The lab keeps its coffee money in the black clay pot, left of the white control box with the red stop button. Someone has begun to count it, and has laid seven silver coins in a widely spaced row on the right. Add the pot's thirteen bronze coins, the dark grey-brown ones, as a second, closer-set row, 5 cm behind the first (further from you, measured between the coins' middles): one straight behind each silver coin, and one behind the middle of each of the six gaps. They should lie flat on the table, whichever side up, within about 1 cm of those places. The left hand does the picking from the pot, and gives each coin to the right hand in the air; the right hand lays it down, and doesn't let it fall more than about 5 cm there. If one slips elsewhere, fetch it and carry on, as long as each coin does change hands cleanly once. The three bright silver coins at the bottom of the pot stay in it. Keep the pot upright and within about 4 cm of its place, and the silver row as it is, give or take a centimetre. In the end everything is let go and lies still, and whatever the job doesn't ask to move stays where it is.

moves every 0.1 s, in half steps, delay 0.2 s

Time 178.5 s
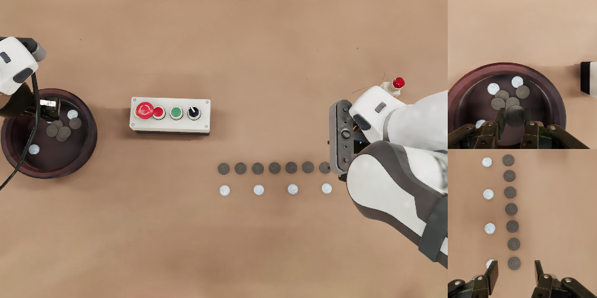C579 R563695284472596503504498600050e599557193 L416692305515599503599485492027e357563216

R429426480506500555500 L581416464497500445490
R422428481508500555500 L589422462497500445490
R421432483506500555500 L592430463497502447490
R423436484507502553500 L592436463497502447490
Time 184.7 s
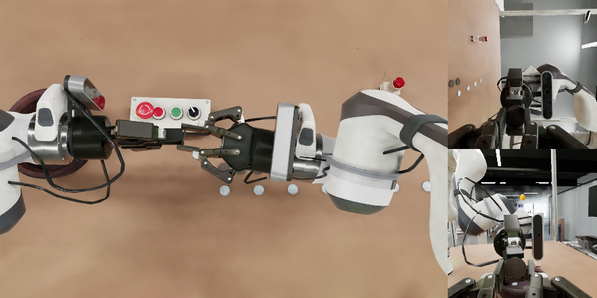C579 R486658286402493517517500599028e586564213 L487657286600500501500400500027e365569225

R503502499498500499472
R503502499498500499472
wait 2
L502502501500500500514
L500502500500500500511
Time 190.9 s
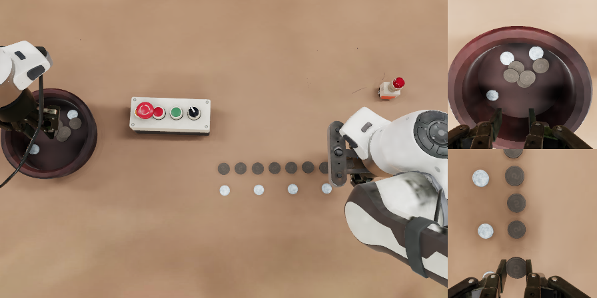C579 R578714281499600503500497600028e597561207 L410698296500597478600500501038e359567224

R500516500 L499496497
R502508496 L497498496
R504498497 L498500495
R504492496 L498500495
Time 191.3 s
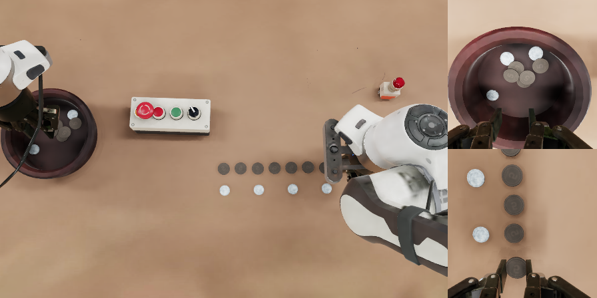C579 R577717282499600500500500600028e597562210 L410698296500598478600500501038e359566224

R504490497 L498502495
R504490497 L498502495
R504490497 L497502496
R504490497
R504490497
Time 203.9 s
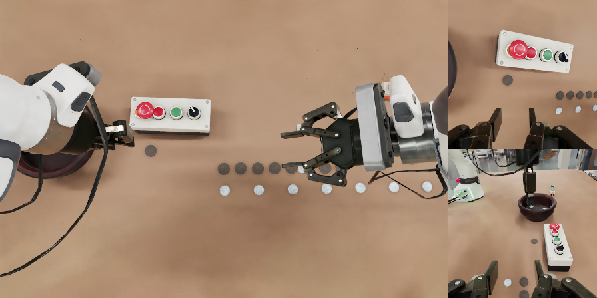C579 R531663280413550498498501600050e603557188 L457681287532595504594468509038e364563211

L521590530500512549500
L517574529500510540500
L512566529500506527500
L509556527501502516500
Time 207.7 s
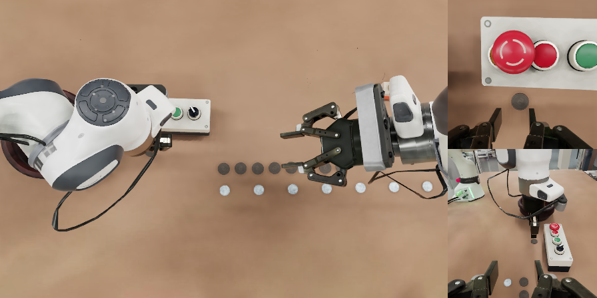C579 R531663280413550498498501600050e603557188 L462713290499600501600501500038e387581224

L506534501
L506530501
L506526501
L506524501
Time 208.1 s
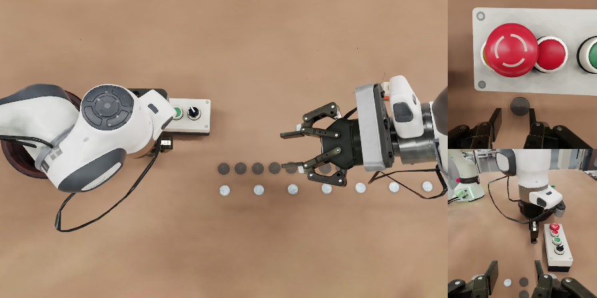C579 R531663280413550498498501600050e603557188 L462717290499600501600501500038e389583225

L506522501
L506520501
L506520501
L506520501
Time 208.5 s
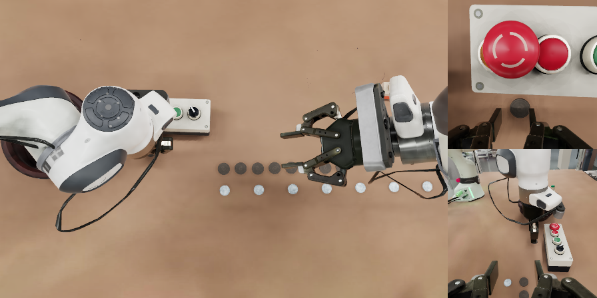C579 R531663280413550498498501600050e603557188 L462718290499600501600501500038e389584226

L506518501
L506516501
L506512501
L506512501
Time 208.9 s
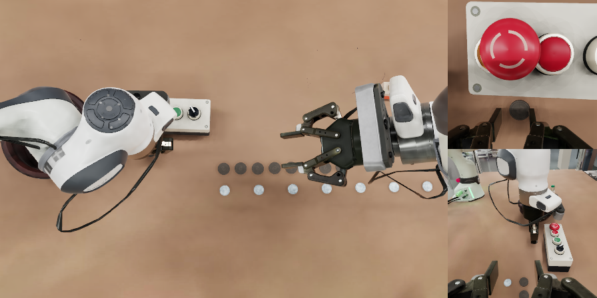C579 R531663280413550498498501600050e603557188 L462720290499600501600501500038e390584226

L506512501
L506512501
L506512501
L506512501
L506512501
L506510501
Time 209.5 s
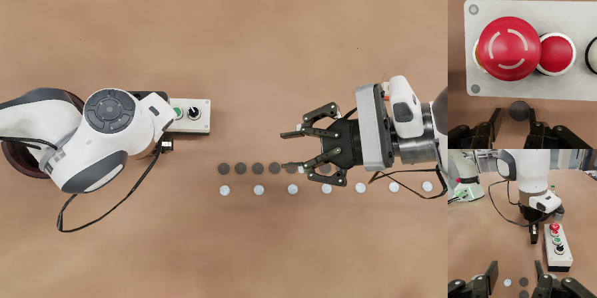C579 R531663280413550498498501600050e603557188 L462721290499600502600501500038e390585226

L506504501
L506502501
L504502500
L504502502
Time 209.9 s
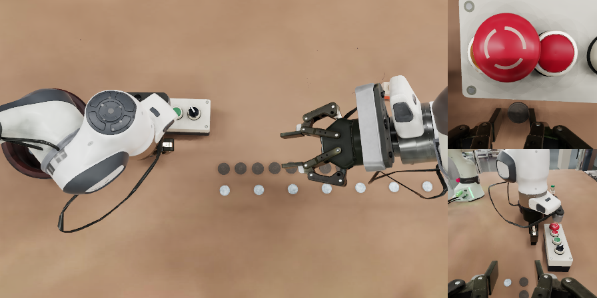C579 R531663280413550498498501600050e603557188 L462722290500600502600500500038e390585227

hold
hold
hold
hold
hold
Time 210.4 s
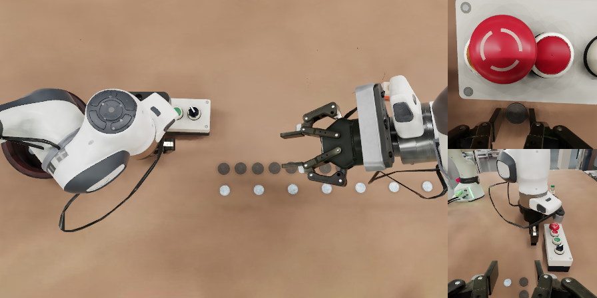C579 R531663280413550498498501600050e603557188 L463722291500600501600500501038e390586227

hold
hold
L499502497498500499462
L499502497498500499462
L499502497498500499462
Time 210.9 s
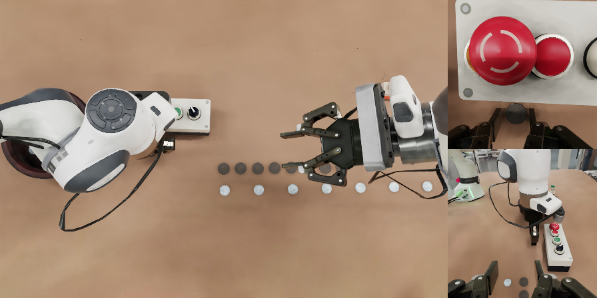C579 R531663280413550498498501600050e603557188 L463722291500600501600500501038e390586227

L495504497499500502474
L495500497499500502474
L495494497499500502474
L495466497
L495438497
L495412497
L495388497
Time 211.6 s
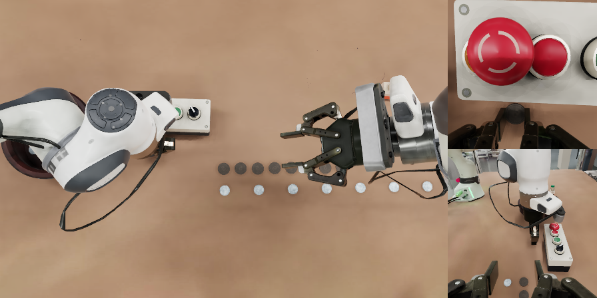C579 R531663280413550498498501600050e603557188 L463721291500600501600500501026e390585227

L494402495
L490428493
L488456492
L487478491
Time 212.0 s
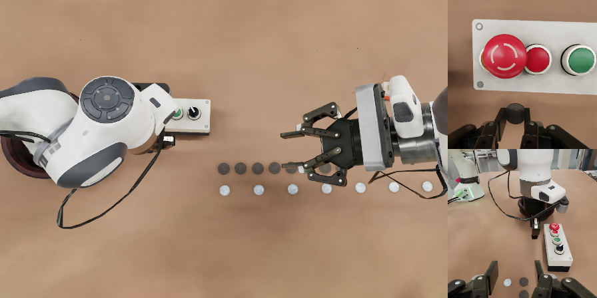C579 R531663280413550498498501600050e603557188 L464711291501600501600499501026e387582225

L487484491
L487484491
L488484492
L490484493
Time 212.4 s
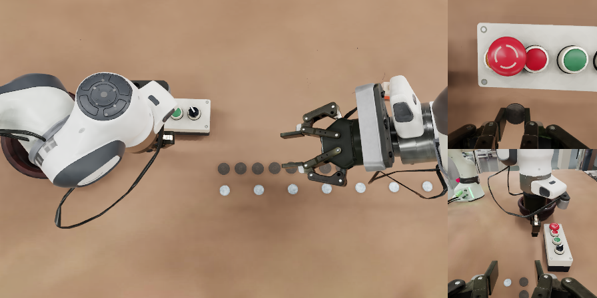C579 R531663280413550498498501600050e603557188 L464709291500600501600500501026e386580224

L491486496
L493490496
L496496498
hold
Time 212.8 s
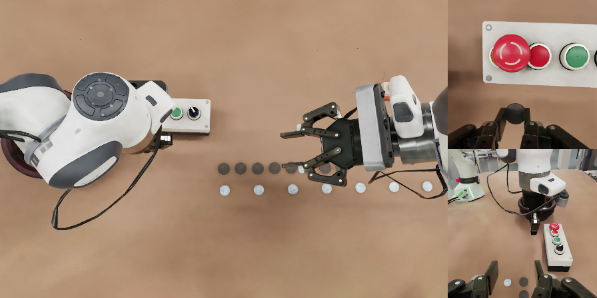C579 R531663280413550498498501600050e603557188 L463707290500600500600500501026e385579224

L501504503
L503504504
L502504505
L502502505
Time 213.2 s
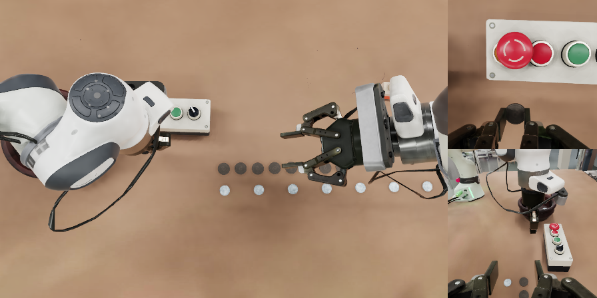C579 R531663280413550498498501600050e603557188 L462707290500600500600500501026e385579223

L502502505
L503504504
L503504504
L504504502
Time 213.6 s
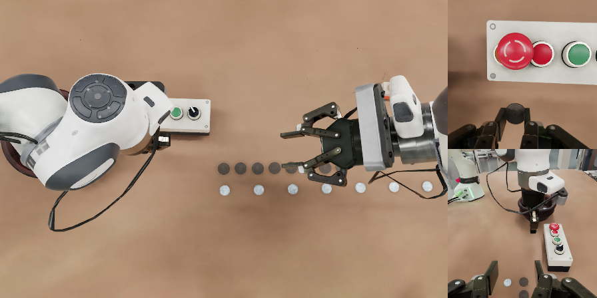C579 R531663280413550498498501600050e603557188 L462707290500600501600500501026e385578223

R499494502501500507500 L510474503500500482490
R498488504500502513500 L515444501499500466490
R494484504499502520500 L517418497500500451490
R493482505499502524500 L508400488497502443490
R488486510498500526500 L498394481497502440490
R484488514498500526500 L493396479498502441490
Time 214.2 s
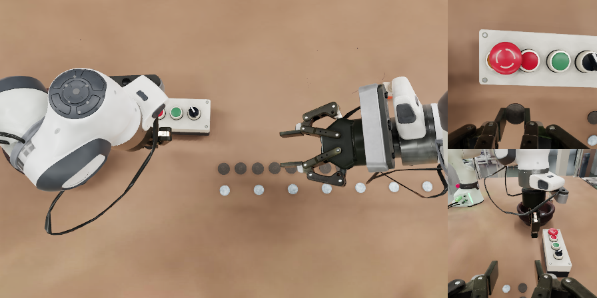C579 R530661280410544500499500600050e603557188 L466701292513599502599487501026e381576222

R477494520499500524500 L493402479501502440490
R469496522499500524500 L493408479503502441490
R458496526499500524500 L494416481504502444490
R450496529499500524500 L495420484505500445490
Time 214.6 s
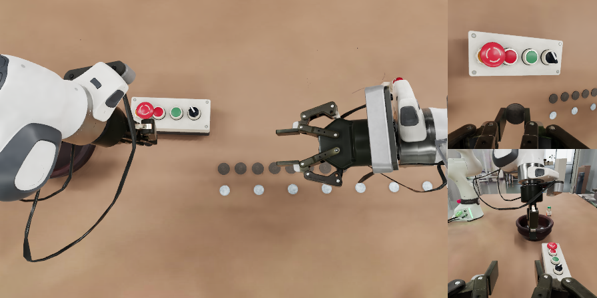C579 R527659281405531501501499600050e602557192 L468685290546589500589454502026e368567219

R440498530499498524500 L497422487507500445490
R430502528498498521500 L500424491507498445490
R422506526499496520500 L503428490506498447490
R418508521498496517500 L508430488505500446490
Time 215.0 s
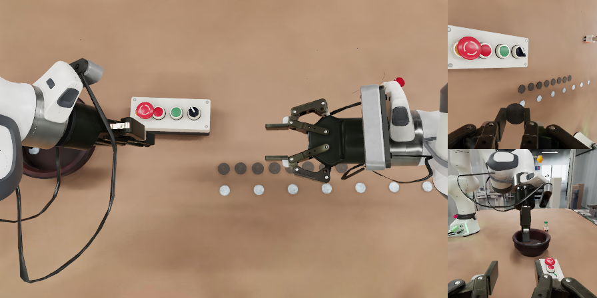C579 R521657284402519503503499600050e600558198 L469675288569572500572431502026e362563215

R417508519498496517500 L514432489504500444490
R417508519499496515500 L520434492505500442490
R419508518499498515500 L526440493505498442490
R420508516500498513500 L531444496506498443490
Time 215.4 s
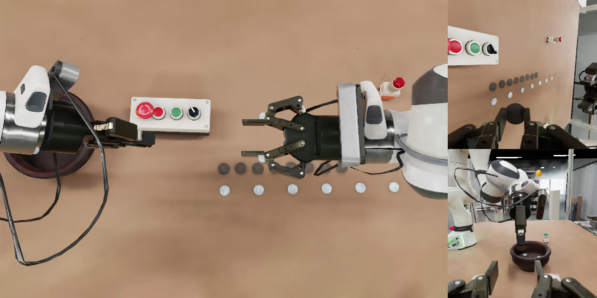C579 R511657285401511504503499600050e597560204 L472668286584554500554416502026e359562214

R419508513499496511500 L540452500506496443490
R421510510499496506500 L547462505505496445490
R439508510 L537476512505494458490
R448508510 L536486518505494464490
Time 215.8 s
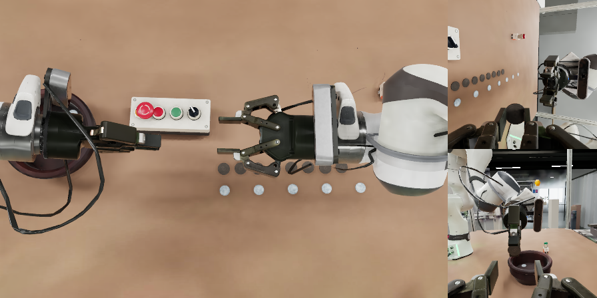C579 R501657286400504504504500600050e593562209 L477660283596528498528404501026e358563216

R456510512 L538484523503492468490
R461512512 L540478527505492469490
R462512510 L539480529504490470490
R464514509 L534482530505490473490
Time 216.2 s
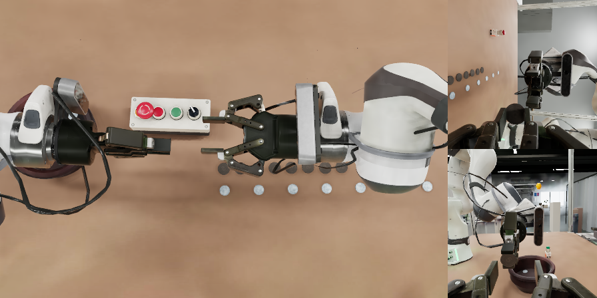C579 R495656286400502503503500600050e591563211 L482659282599513497513401501026e359565221

R464514509 L523484530505490480490
R466514510 L516486530504490487490
R463516511 L509484531504490491490
R463516511 L505482530504490491490
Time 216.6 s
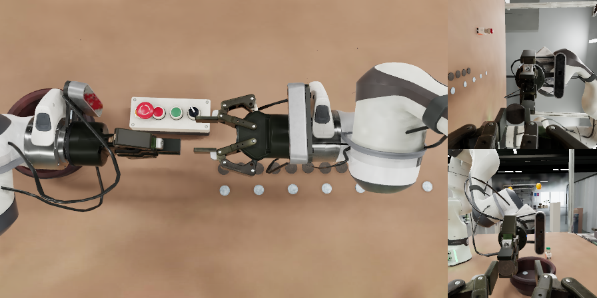C579 R492656286400502503503500600050e590563212 L486659282600504497504400501026e361568226

R469516509 L504482527504490491490
R473516509 L504484527504490493490
R479514510 L503488521504492493490
R482514509 L504494515502494496490
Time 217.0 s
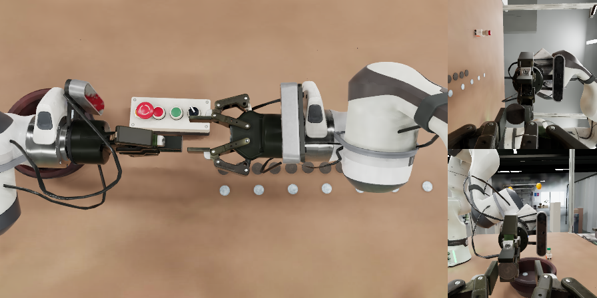C579 R490656286400502503503500600050e589564212 L487658283600502498502400501026e361569227

R482512509 L503500508
R482512509
R483512507
R488510505
